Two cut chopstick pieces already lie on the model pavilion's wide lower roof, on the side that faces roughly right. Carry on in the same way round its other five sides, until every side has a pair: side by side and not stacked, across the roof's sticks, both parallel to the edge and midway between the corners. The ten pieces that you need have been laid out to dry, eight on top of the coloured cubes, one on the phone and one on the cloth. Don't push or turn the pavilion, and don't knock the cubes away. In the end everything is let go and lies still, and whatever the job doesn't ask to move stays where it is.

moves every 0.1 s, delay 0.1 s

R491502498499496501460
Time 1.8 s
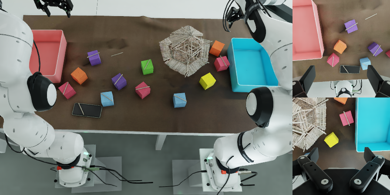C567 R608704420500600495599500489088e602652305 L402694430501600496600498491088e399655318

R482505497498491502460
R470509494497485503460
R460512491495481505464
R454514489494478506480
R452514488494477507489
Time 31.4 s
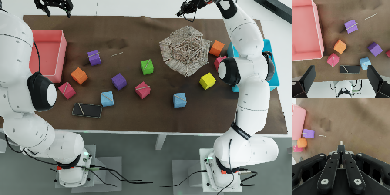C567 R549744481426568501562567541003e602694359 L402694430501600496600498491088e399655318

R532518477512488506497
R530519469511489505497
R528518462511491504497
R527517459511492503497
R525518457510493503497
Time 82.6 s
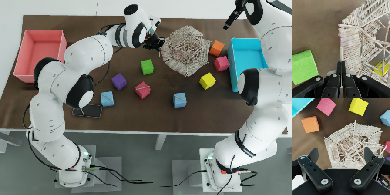C567 R601717435477597491439479424088e602659324 L519760433543590505590456504003e428668335

L521497509499490489497
L518498509499492491497
L515498508500494493497
L513497508500495494497
L512495508501496494497
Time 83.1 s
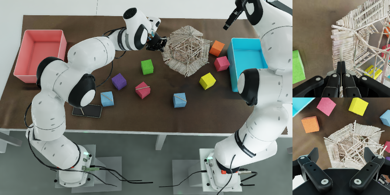C567 R601717435477597491439479424088e602659324 L524763433548587506587451511003e429670336

L511493508501497494497
L511494508501497495497
L511495508501498495497
L511494508501498495497
L510493508501498495497
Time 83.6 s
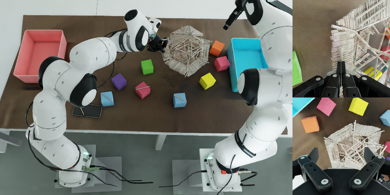C567 R601717435477597491439479424088e602659324 L525766433549587506586451512003e430671337

L509491508502498495497
L508489508502498496497
L508489507502498496497
L508489507502498496497
L507491505501498496497
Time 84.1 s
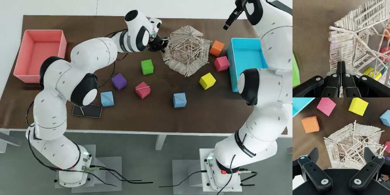C567 R601717435477597491439479424088e602659324 L527765434550586508585449513003e430671338

L504494503
L501497502
hold
hold
hold
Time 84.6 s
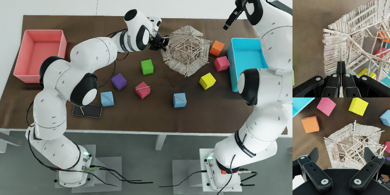C567 R601717435477597491439479424088e602659324 L527763436552585508584447514003e430671338

hold
hold
L500504499
L500507499
L500508499500500500514
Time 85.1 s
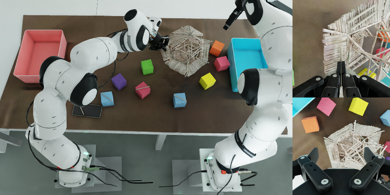C567 R601717435477597491439479424088e602659324 L528763435553585508584447514003e430672338

L499507499500500500507
L492499498500500500507
L485490496500500501495
L473484490499500501500
L463480482497500502500
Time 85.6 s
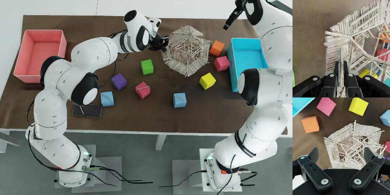C567 R601717435477597491439479424088e602659324 L526764437553584509583446514010e429671338

L453483471495500502526
L448487462493500503526
L446493457492500504524
L446498454491499504511
L447501454491499504500
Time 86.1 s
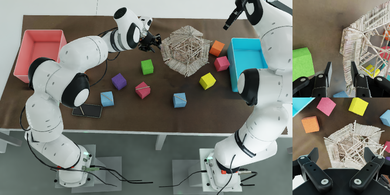C567 R601717435477597491439479424088e602659324 L512761431551586505584449518036e423665333

L448503454491499504500
L449503454491499504500
L449502454491499504500
L449501455491499504500
L448501455491499504500
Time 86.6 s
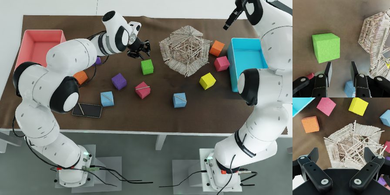C567 R601717435477597491439479424088e602659324 L498763422547588498586454523036e416660326

L448501455491499504500
L448502455492499504500
L448502455492499505500
L447502455492499505500
L447502455492500506500
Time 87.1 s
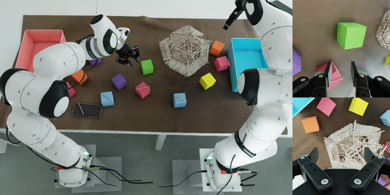C567 R601717435477597491439479424088e602659324 L483765412545589491586459529036e410657319

L446502455492500506500
L447502455492500506500
L447502455492499506500
L447502455492499506500
L448502454492499506500
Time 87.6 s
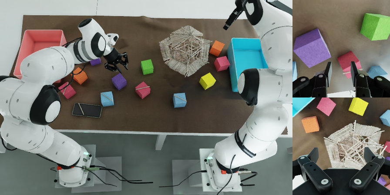C567 R601717435477597491439479424088e602659324 L467767402541590484588466534036e405654312

L448502454492499506500
L449502454492499506500
L449502454492499506500
L449501455492498507500
L450501455492498507500
